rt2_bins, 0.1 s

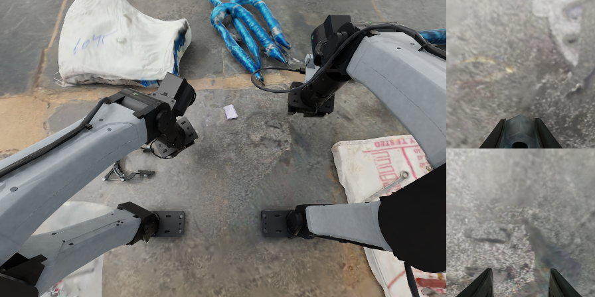R 305 -217 100, 9 -2 -100, -20 -98 0, 42. L 224 115 56, 12 -4 -99, 52 -85 9, 20. Camera 57 -4 546, 30 0 -95, 0 -100 0

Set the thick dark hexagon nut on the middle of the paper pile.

0 128 128 128 128 128 128 143 142 112 128 131 135 121 255
